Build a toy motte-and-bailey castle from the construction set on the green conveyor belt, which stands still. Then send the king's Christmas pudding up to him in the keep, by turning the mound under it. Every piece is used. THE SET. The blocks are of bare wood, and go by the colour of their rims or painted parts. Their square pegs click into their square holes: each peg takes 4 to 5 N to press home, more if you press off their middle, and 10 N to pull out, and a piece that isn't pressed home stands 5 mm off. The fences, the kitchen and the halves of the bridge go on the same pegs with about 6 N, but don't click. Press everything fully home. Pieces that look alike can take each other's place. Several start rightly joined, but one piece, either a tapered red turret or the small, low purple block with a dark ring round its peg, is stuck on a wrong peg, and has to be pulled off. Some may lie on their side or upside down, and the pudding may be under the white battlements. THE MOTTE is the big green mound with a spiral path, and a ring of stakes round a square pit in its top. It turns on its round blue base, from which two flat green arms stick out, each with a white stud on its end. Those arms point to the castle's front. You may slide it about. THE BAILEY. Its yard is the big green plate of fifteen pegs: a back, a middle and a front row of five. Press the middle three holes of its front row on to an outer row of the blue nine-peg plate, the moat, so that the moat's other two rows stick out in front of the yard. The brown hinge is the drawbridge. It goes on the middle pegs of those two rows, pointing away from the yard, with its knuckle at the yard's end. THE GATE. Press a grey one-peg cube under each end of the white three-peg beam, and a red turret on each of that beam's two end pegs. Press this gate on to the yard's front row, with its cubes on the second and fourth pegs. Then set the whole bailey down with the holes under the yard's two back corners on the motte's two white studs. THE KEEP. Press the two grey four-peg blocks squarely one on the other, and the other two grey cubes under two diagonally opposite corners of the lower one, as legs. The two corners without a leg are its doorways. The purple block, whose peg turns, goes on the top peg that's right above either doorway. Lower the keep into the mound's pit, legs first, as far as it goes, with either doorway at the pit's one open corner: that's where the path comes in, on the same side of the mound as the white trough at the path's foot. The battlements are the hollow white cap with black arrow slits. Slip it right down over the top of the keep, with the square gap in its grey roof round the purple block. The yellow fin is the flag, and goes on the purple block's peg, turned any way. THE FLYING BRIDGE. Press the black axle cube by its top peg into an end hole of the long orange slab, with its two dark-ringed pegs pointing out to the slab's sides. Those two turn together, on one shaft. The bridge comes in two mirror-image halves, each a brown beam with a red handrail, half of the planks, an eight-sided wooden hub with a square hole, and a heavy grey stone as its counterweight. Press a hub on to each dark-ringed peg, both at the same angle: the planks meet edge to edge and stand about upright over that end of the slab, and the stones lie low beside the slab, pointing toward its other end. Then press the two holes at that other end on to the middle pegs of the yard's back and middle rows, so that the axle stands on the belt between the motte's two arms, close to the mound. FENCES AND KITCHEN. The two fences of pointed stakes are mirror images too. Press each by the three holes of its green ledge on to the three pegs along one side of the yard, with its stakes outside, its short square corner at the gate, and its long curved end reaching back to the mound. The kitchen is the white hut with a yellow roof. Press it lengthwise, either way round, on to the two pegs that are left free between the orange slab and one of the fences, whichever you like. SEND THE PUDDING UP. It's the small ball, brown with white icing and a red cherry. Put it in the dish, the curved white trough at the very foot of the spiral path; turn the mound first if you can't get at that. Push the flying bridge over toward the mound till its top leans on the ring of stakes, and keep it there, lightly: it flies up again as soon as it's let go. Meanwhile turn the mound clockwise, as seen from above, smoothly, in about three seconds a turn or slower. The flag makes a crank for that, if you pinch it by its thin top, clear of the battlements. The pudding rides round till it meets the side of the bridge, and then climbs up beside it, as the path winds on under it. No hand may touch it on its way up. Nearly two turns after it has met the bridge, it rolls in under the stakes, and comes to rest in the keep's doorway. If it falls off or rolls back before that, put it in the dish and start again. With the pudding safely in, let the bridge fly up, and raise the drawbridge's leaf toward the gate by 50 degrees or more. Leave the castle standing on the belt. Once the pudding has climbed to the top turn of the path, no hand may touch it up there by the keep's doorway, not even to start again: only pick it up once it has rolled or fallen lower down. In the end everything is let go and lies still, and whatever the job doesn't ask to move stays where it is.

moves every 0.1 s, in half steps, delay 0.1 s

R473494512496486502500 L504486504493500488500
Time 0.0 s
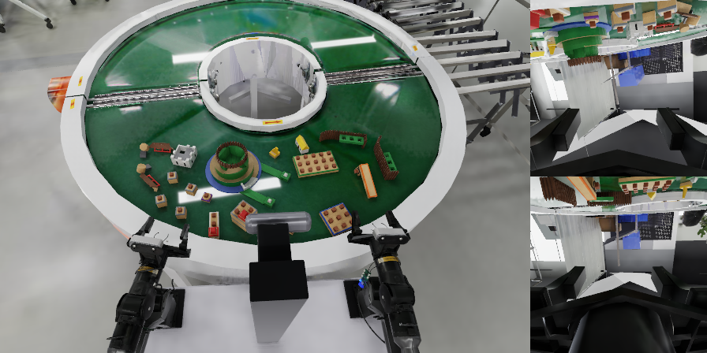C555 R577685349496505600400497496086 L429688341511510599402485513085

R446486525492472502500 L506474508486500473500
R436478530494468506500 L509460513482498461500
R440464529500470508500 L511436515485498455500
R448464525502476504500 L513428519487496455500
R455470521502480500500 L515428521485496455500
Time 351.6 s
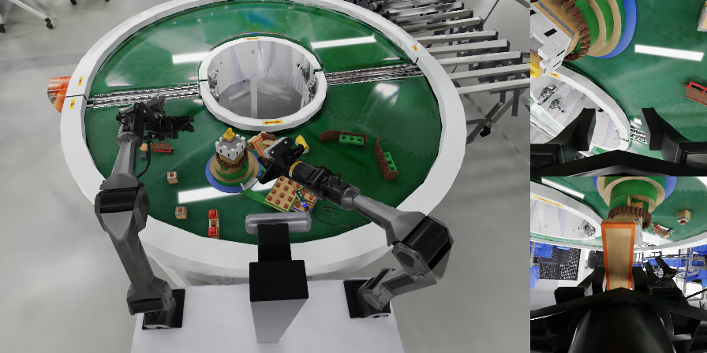C555 R499672390442542570427510433031 L425685421529581550409540488051

R471490478484500507490 L400524532502470506500
R471490476486498507490 L398524528502470506500
R473488478488498505490 L402520526502472506500
R481484485494498504490 L425510522504478506500
R485482487496498504490 L435506516504482508500
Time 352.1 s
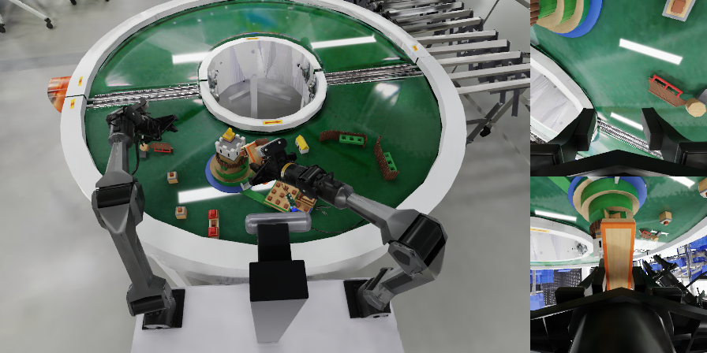C555 R493676385441551562425491435031 L407693425519583552413539469051

R487482487498498502490 L441504515504484508500
R487482487498496502490 L443502515506486508500
R487482489500496502490 L445502513506486508500
R490480491502496500490 L449498511506488508500
R492480494504496500490 L453496509504490508500
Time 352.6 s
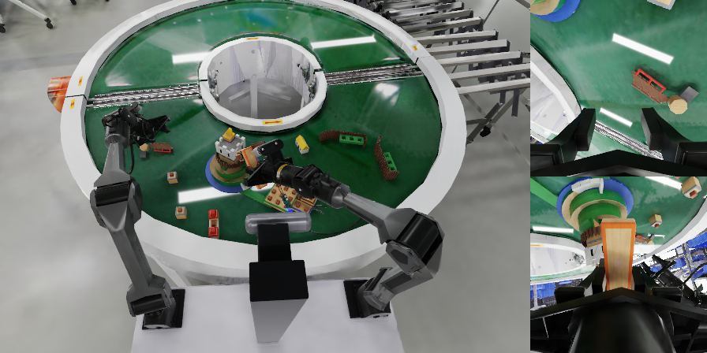C555 R490677382440555558424483437031 L402696426514583553416538462051

R494478496506496498490 L457496510504490508500
R494478496506496500490 L461494508504492508500
R494478496506496500490 L461494508504492508500
R496480496506496498490 L459492508506492508500
R498478498508496498490 L466490506506494508500
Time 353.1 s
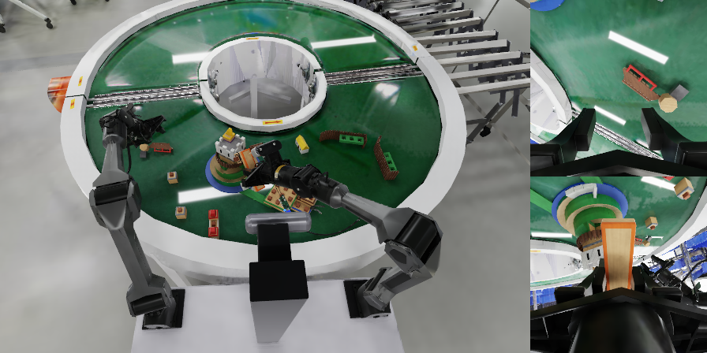C555 R488678381439556556425480438031 L398698427512584553418538458051

R500478500510496499490 L472488506506496508500
R500476502510496499490 L476488505506496508500
R500476502510496499490 L476488505506496508500
R502476502512496497490 L476488505506496508500
R502476502512496497490 L478488505504498508500
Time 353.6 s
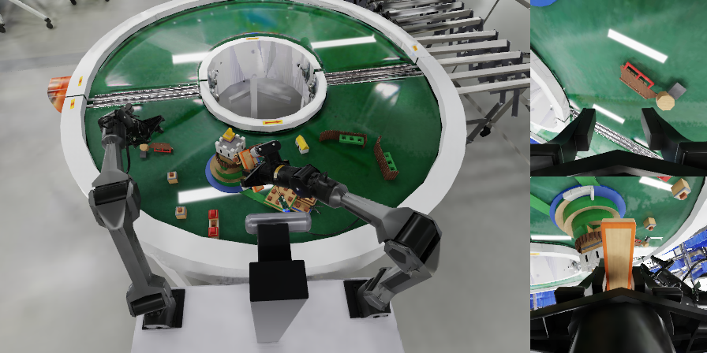C555 R488678380439557555425478438031 L396698427511584554418538457051

R502476502512496497490 L478488503504498508500
R502476502512496497490 L482488503504498506500
R502476502512496497490 L484490503504498506500
R504476502514496497490 L486490503504498506500
R504476504514496495490 L486490503504498506500
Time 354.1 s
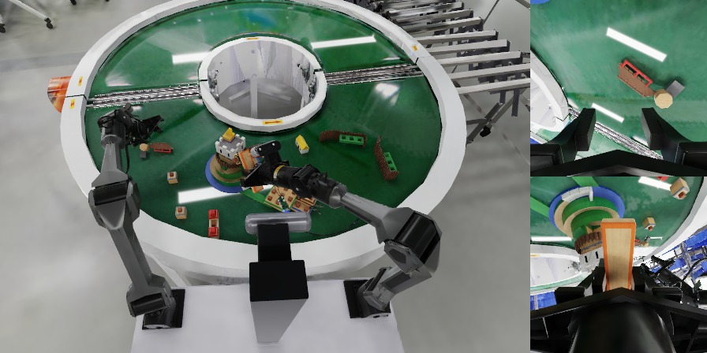C555 R488678380439557555424477439031 L395697427510584554418537457051

R504476504514494495490 L486490503504498506500
R504476504514494495490 L486490503504498506500
R504476504514494497490 L486490503
R504476504512496497490 L488490503
R504476504512496497490 L488490501
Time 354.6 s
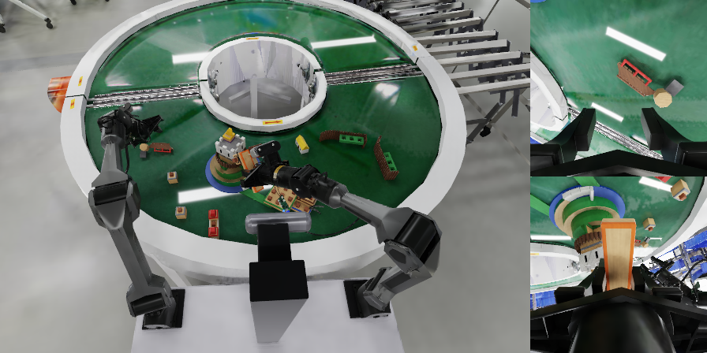C555 R488678380438557555425478438031 L395697427509584554418537457051

R504476504512496497490 L488490501
R504476504512496497490 L488490501
R504476504512496497490 L488490501
R504476504512496497490 L488490501
R504476504512496497490 L488490501
R504480504512498497490 L488490501
R506484504510498499490 L490490501
R504486500506500500490 L492492502
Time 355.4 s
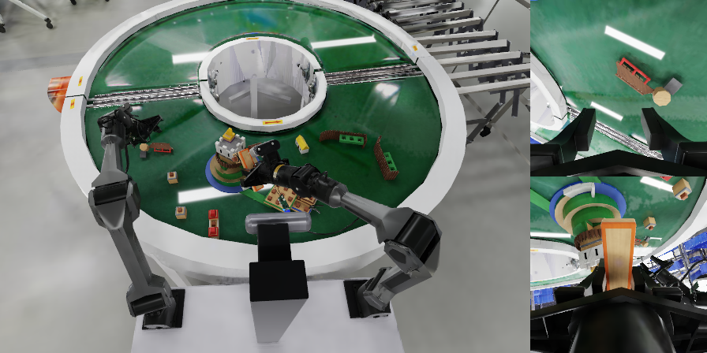C555 R488677381439556555425481437031 L394697428508584554417536457051

R502486500 L496492502
R502486500 L496492500
R502486498 L496492500
R502486498 L496492500
R502486498 L496492500
R502486498 L496492500
R502486498 L496492500
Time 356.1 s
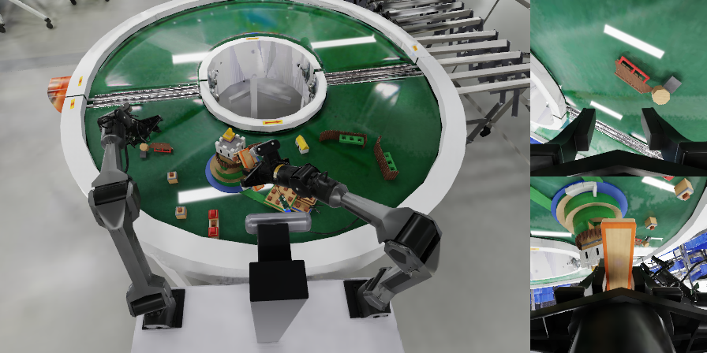C555 R488677381439556556425482436031 L394697428508583555417536457051

R500490500 L498492500
R500494500 L498492500
L498492500
L498492500
R485506485488498503490 L472508500500492500500
R470516470476498505490 L446524503498484500500
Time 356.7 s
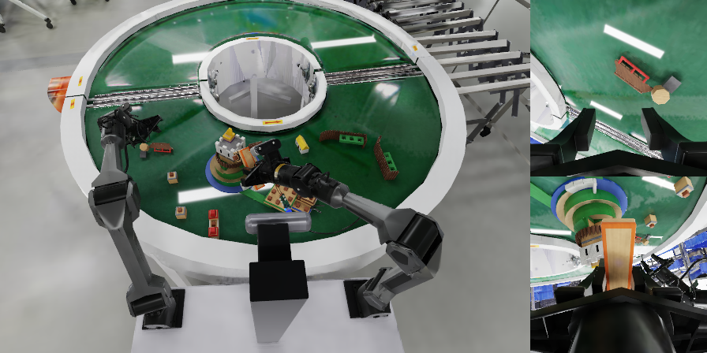C555 R488675381439555556425482436031 L394697428507583555417536457051

R468518466474498505490 L444528503496484500500
R462528460470498504490 L438546506494482500500
R462534458468498504490 L443552509494484500500
R466534460466500504490 L451550511496486500500
R476526471474500503490 L465534508498490500500
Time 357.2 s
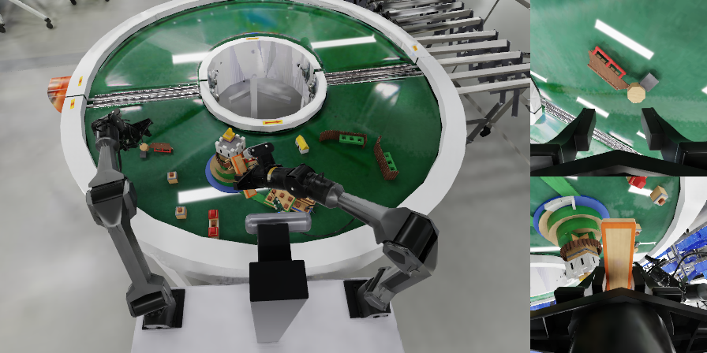C555 R481678373435561546427468439031 L382706428501585552424534445051

R479524475478500501490 L477526513500494502500
R481522475480498499490 L487522517
R482522473480498499490 L489524519
R483522475480498499490 L493522516500498500500
R485520479482500499490 L493518514
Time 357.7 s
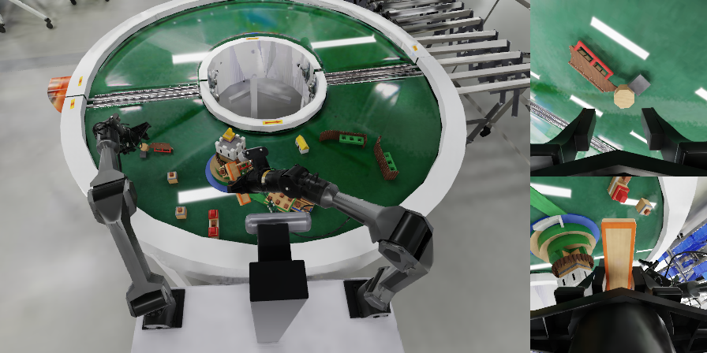C555 R478679369435565539428462442031 L379712430500586551425534443051

R487520481484500499490 L495514512
R487520481484500499490 L493510512
R489520481484498499490 L493510512
R489518479484498499490 L493510512
R491516483488498499490 L496506508
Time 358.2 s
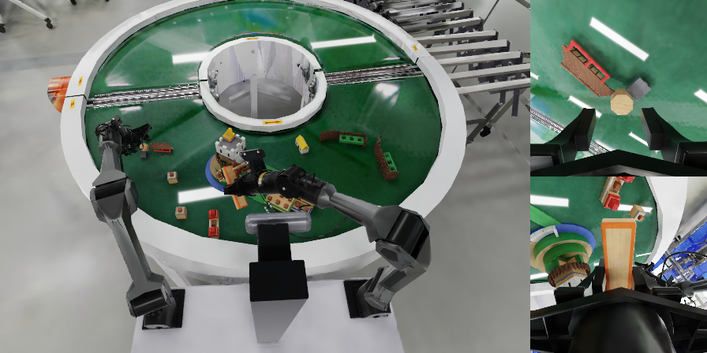C555 R476680366434566536428458445031 L378715431500586551426534442051

R495516488490498497490 L498500506
R497516490492498498490 L498496504
R496514492492498498490 L498494504
R496514492492498498490 L498494504
R496516492494498498490 L498494504
R498516492494498498490 L498494502
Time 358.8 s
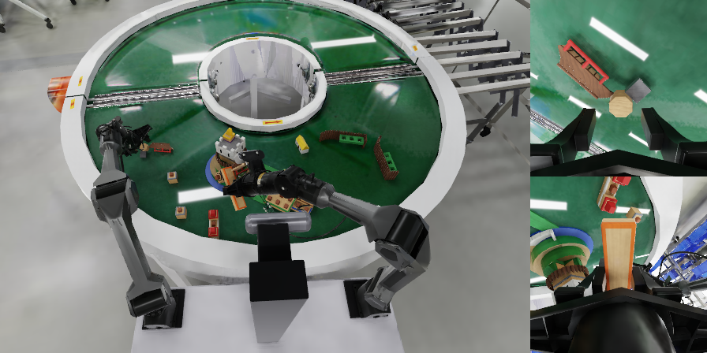C555 R476681366434566534428457445031 L378717432500586551426534442051

R498516492494498498490 L498494502
R498516492494500498490 L498496502
R498516492492500498490 L498494502
R498516494492500498490 L498494502
R498516494494500498490 L498496502
R498516494494498498490 L498496502
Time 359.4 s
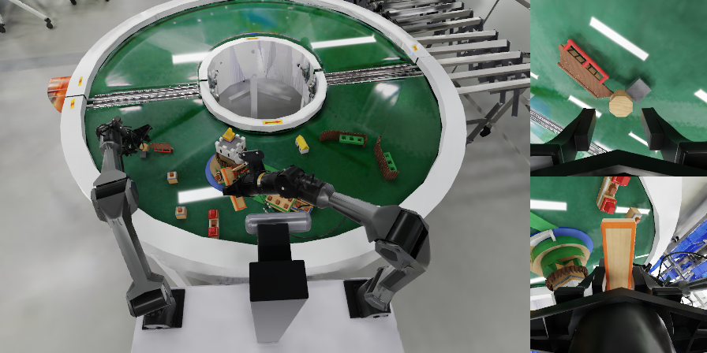C555 R475681365434566534428456446031 L378717432500586551426534442051

R498516494494498498490 L498494502
R498516494494498496490 L498506504500498502500
R498516494494500496490 L498516504
R498516494494500498490 L498516504
R498516494494500498490 L500518506
R500514494494498498490 L502520506
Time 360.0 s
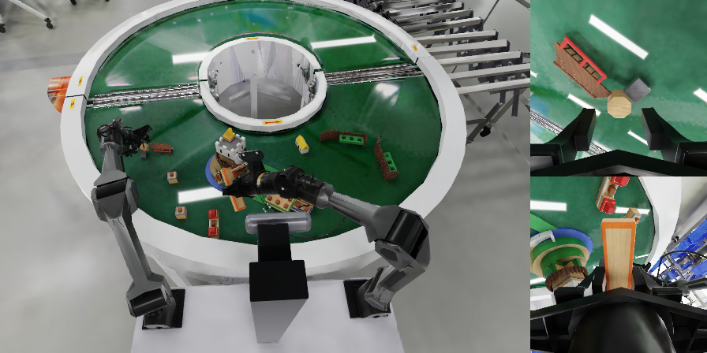C555 R475681365433566534428456446031 L377718433499586552426534442051

R500514494494498498490 L504520508
R500516496494498496490 L503516510
R500516496494500496490 L503510514
R500514496494500498490 L503504514
R500514496494500498490 L505498510
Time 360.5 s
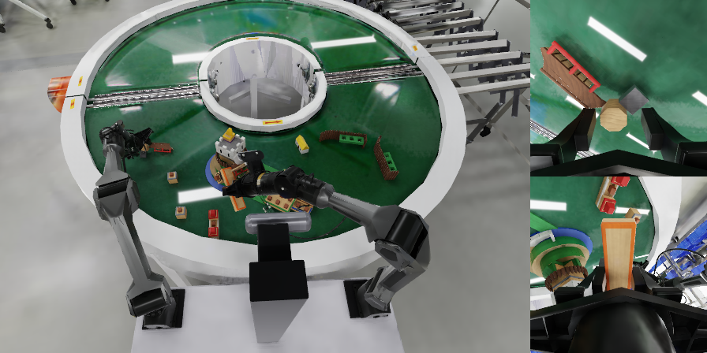C555 R475681365433567534429456446031 L377723433499586550427534441051

R500516494494500498490 L508496506
R500516496494498496490 L508494506
R500516496494500496490 L508494506
R500514496494500498490 L508494504
R500514494494500498490 L508494504
R500514494494498496490 L508494504
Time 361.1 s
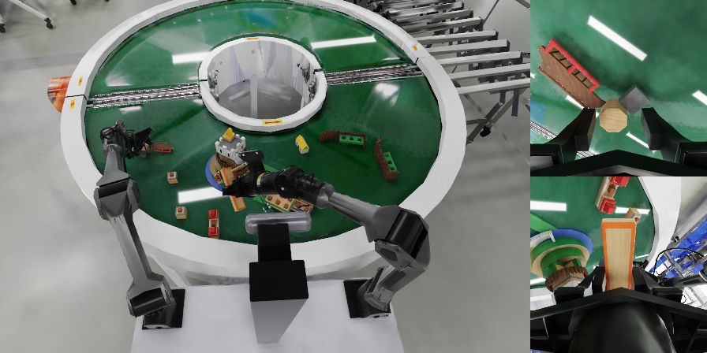C555 R475681365433567534428456446031 L377723434499586551427534441051

R500516496494498496490 L508494504
R500514494494498498490 L508494504
R500514496494498498490 L508494504
R500516496494500496490 L508494504
R500516496494500496490 L508494504
R500514496494500498490 L506494504
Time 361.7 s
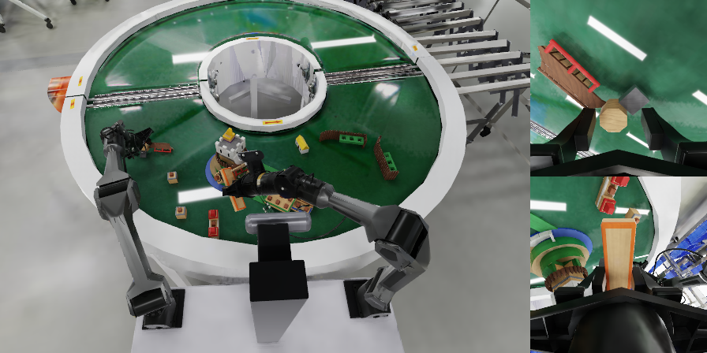C555 R475681365433567534428456446031 L377723434499586551426533441051

R500514496494498498490 L506494504
R500514496494498496490 L502496502
R500516496496498496490
R500516496494500498490
R500516496494500498490
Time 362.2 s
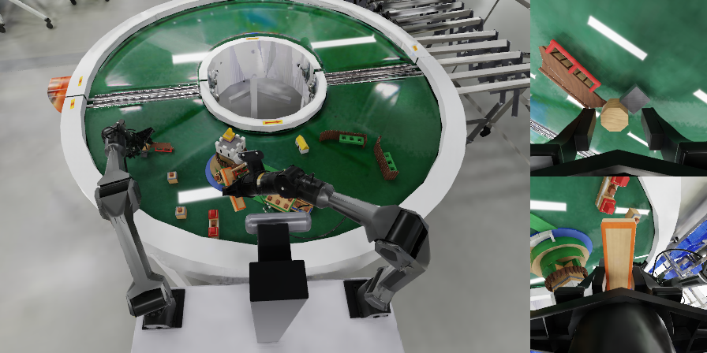C555 R475681365433567534429456445031 L378723434499586551426533442051

R500516496494500498490 L500498500498500500460
R500516496494500498490 L500496500498500500460
R500516496494500496490 L500500500498500498465
R500514496 L500504496498500498472
R500512496 L500504496498500500472
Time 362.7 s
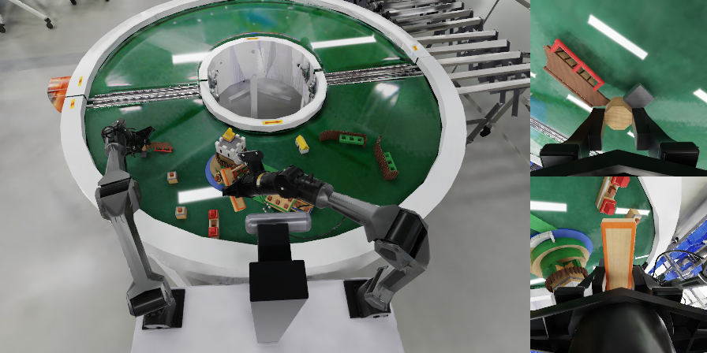C555 R475681365434567533428456446031 L378722435498586551426534441029

R500508496 L500504496498500500472
R500506496 L500504496
R500506496 L500504496
R500506496 L500504496
R500504496 L500504496
R500504498 L500504496
R500504498 L500502496
R500504498 L500502496
L500504496
L500502496
L500502496
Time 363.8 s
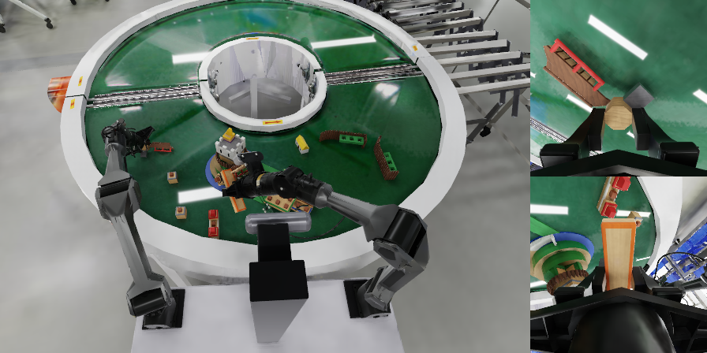C555 R475682365435568533428456447031 L378722435498586551426534441029

L500502496
L498502496
L500504496
L500502496
L500472496
L500442496
L500416496502502500490
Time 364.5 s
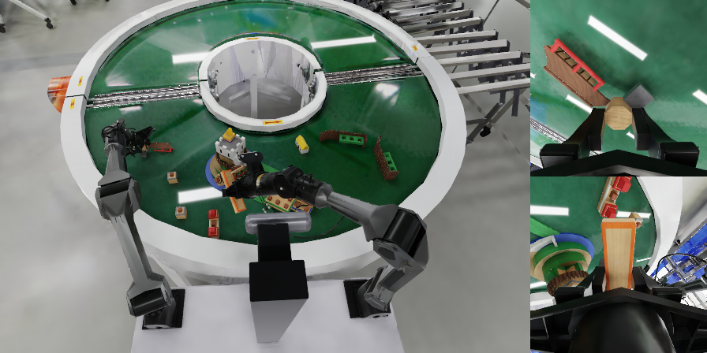C555 R475683365435569532428456447031 L378721435499586550426533441029

L500428498
L515434479500500492490
L526432461499500484490
L537426450497500478490
L528442462499500482490
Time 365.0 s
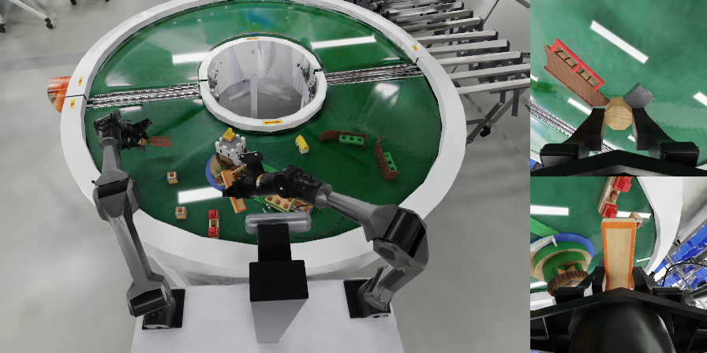C555 R475683365435569532428456447031 L380709432502587549427535442029

L530450460499500480490
L537452452497500478490
L545448442497500474490
L535458456499500480490
L537460456499500478490
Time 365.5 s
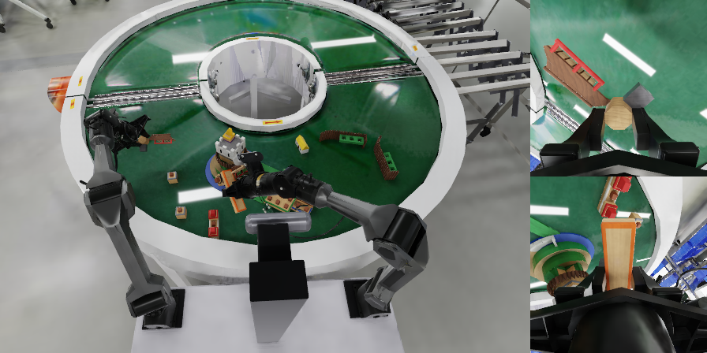C555 R475683365435569532428456446031 L388699423513587548431543441029

L543462450499500476490
L551460441498502472490
L541468456499502478490
L543468456499502476490
L549468451499500474490
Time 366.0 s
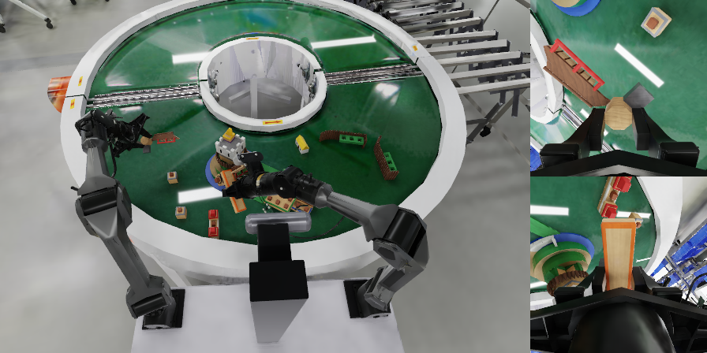C555 R475683365435569532428456446031 L395690414522584549437551441029

L557464441502502470490
L545474456501502476490
L547476457501502476490
L553480451499502474490
L561478443500502470490
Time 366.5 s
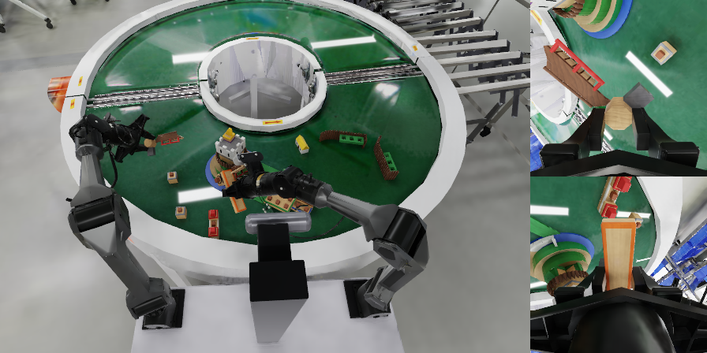C555 R475683365435569532428456446031 L404682404530580552443559442029

L548482461499502474490
L550486459500502472490
L557488451500502470490
L565488442500502466490
L550492461500502472490
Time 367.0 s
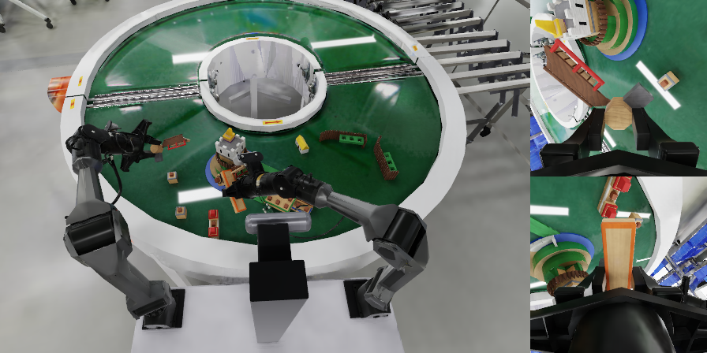C555 R475683365435569532428456446031 L415676392540574554452567444029

L550494463500502472490
L557498457498502468490
L565496446498502464490
L550498465498502470490
L552500465498504468490
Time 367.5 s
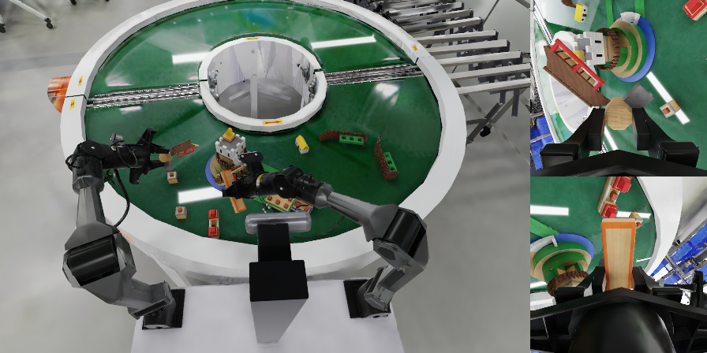C555 R475683365435569532428456447031 L424673382547568556460573445029

L558504459498504466490
L569506448496504462490
L554504465496504466490
L556506467496504466490
L562510463496506464490
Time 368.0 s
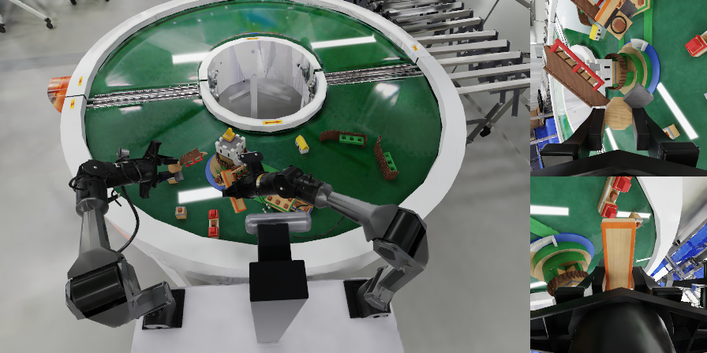C555 R475683365435569532428456447031 L434671371554560559469579448029

L569512458494506462490
L558510469494506464490
L553510483492508467490
L550512493492508469490
L548514499492510471490
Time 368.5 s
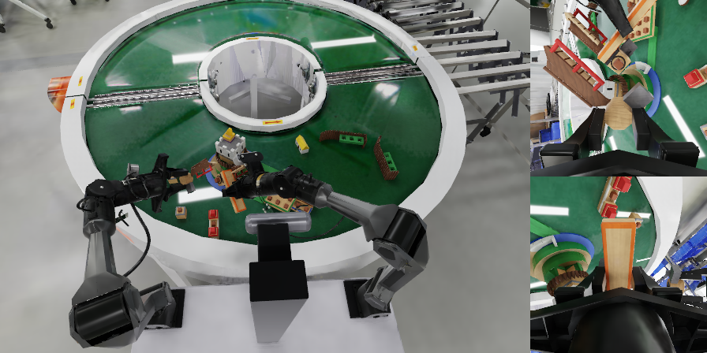C555 R475683365435569532428456447031 L444672362561553559477583449029

L544514501490508473490
L538512502490508473490
L534510504489508475490
L532510504489508475490
L532510504489508475490
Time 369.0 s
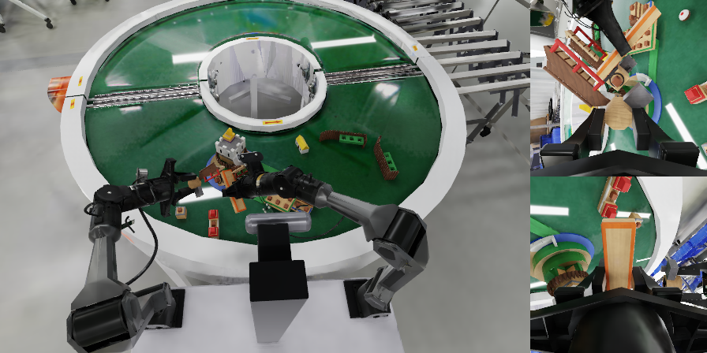C555 R475683365435569532428456447031 L448674361564551557479584450029

L532510504489508475490
L530508504489506475490
L524506507489506477490
L520506509489506479490
L518506509489506479490
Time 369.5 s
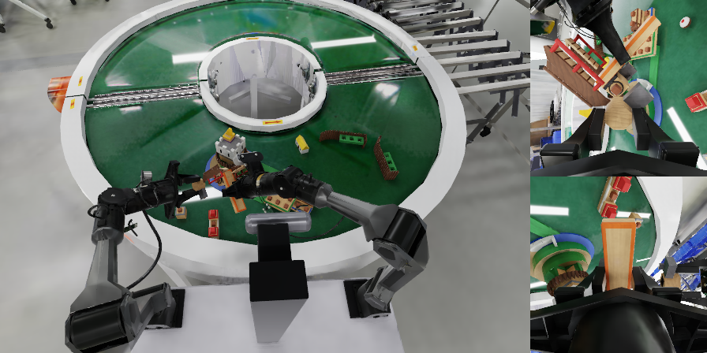C555 R475683365435569532428456447031 L451674360566549557480584450029

L518506509489506479490
L518506509489506479490
L518506509489506479490
L516506509489506479490
L513506511489504483490
L512508509489504483490
L512508509489504483490
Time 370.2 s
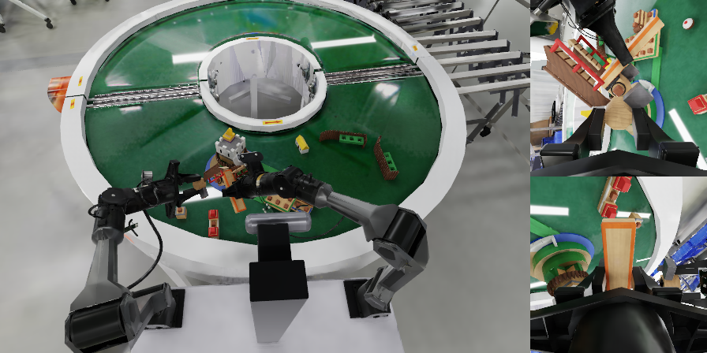C555 R475683365435569532428456447031 L452674360567547557482585451029

L510508509489504485490
L510508509489504485490
L510508509489504483490
L510508509489504483490
L510508509489504485490
L510508509489504485490
L510508509489504483490
L514506509485504479490
L518504509483506475490
L518504509483506475490
L516504507487506479490
L510506507491504485490
L506508506492504492490
L506508506492504492490
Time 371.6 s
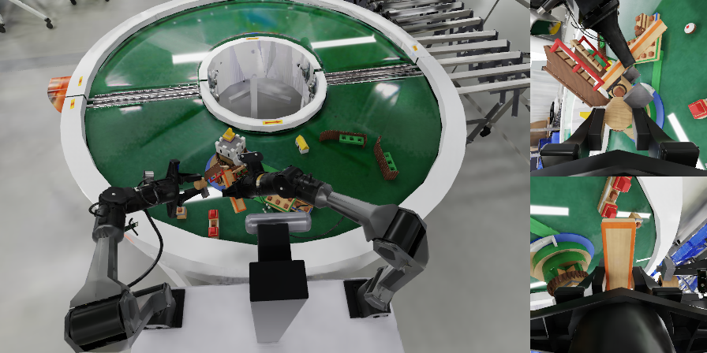C555 R475683365435569532428456447031 L452674360569547556484585449029

L506508506493504490490
L508506506493504490490
L508504506493504488490
L508504506493504488490
L508504506493504488490
L508504506493504488490
L508504506491502487490
L508504506491502487490
L508504506491502487490
L510504507493504488490
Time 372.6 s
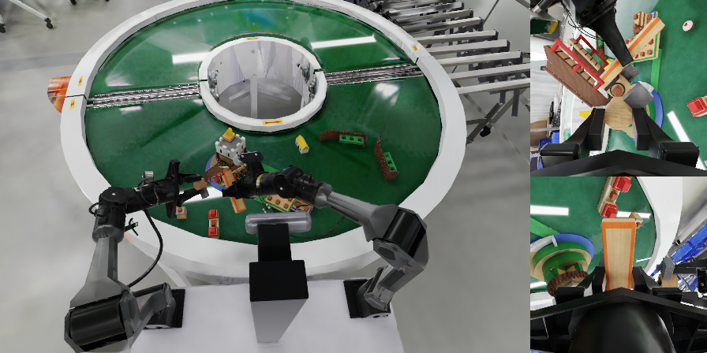C555 R475683365435569532428456447031 L452675360568548556483584449029

L510504507493504488490
L510504505493504488490
L512502505491506485490
L516500505491508481490
L514500503491508481490
L512500503493506486490
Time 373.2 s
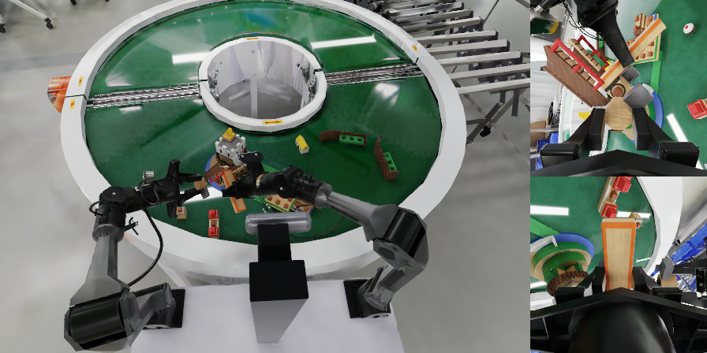C555 R475683365435569532428456447031 L453675361570546555485584448029

L506502504494504492490
L502506504494500496490
L502506504494500494490
L502504504494500494490
L506502502494502492490
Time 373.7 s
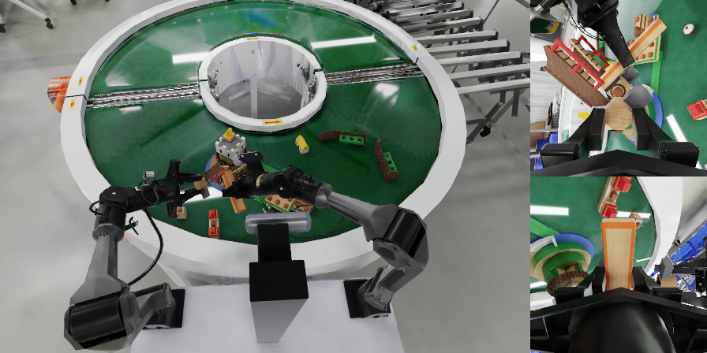C555 R475683365435569532428456447031 L452675361569547555484584448029

L506502502494502492490
L506502502494502492490
L506502502494502492490
L506502502494502492490
L506502502494502492490
L506502502494502492490
L506502502494502494490
L504502502496502496490
L504502500
L504500500
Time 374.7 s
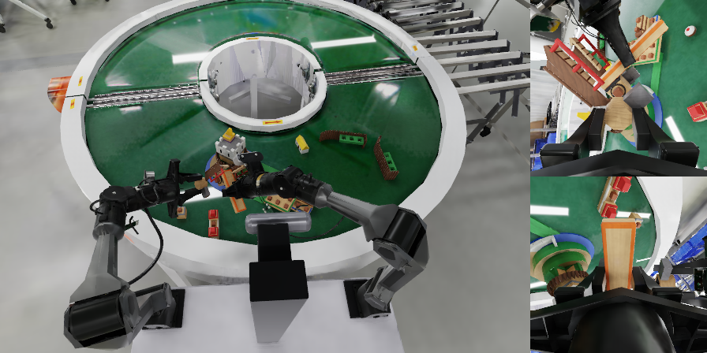C555 R475683365435569532428456447031 L452675361570546555486584447029

L504500500
L504500500
L504500500
L504500500
hold
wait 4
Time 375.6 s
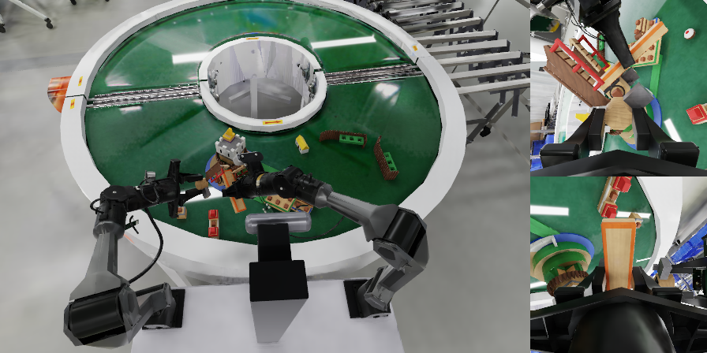C555 R475683365435569532428456447031 L453675361571546554487583446029

L502498502506504502490
L504496502512506507490
L510502507512504507490
L515506511508502504490
L513510517
L507514514
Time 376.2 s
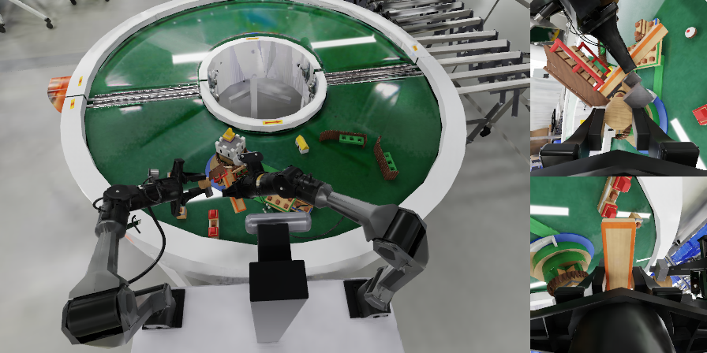C555 R475683365435569532428456447031 L455675362572545553483585451029

L505514512
L507514510
L509516511
L507516510
L506514508
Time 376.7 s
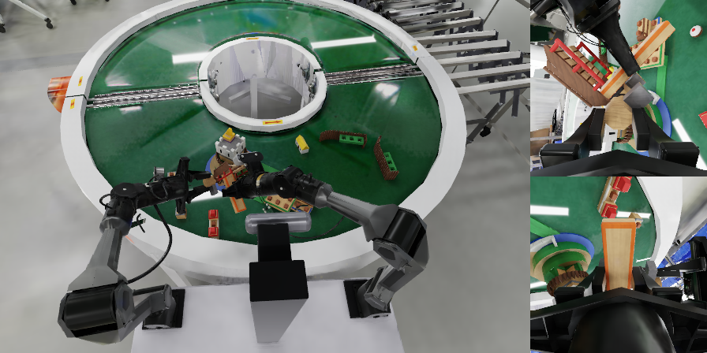C555 R475683365435569532428456447031 L458676364572545553483586451029

L500512504
L498510502
L496508500
L496508500
L496508500
L496508500
L496508500
L496508500
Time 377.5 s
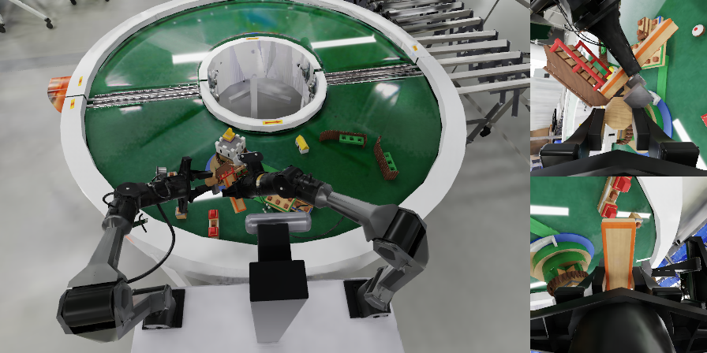C555 R475683365435569532428456447031 L459677365572545554483586451029

L496506500
L498504500
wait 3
L500500498
L500500496
L500500498
L502500498
L502500500
L504500500
